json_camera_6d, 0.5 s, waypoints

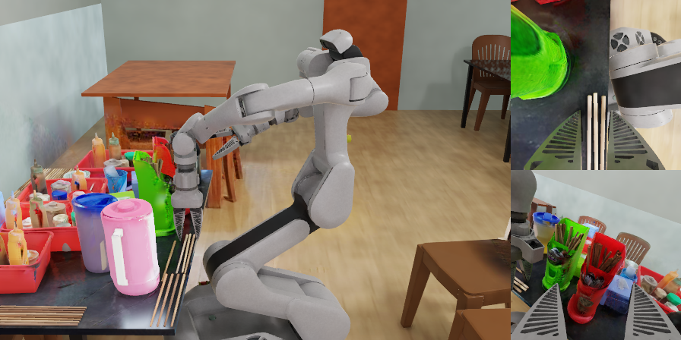R -172 -86 2067, -89 44 -13, -40 -59 70, 119. L -223 222 1877, 0 94 35, 100 -1 1, 47. Base. Camera 871, 0 -94 -34
{"right": {"position": [-0.172, -0.086, 2.067], "rotation": [-0.228, -0.675, -0.701, -0.398, -0.593, 0.700], "gripper": 0.119}, "left": {"position": [-0.223, 0.222, 1.877], "rotation": [-0.013, -0.346, 0.938, 1.000, -0.005, 0.012], "gripper": 0.047}, "base": [0.000, 0.000, 0.000]}

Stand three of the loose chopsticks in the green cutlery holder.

{"right": {"position": [-0.172, -0.086, 2.067], "rotation": [-0.228, -0.675, -0.701, -0.398, -0.593, 0.700], "gripper": 0.119}, "left": {"position": [-0.223, 0.225, 1.878], "rotation": [-0.013, -0.345, 0.938, 1.000, -0.005, 0.012], "gripper": 0.020}, "base": [0.000, 0.000, 0.000]}
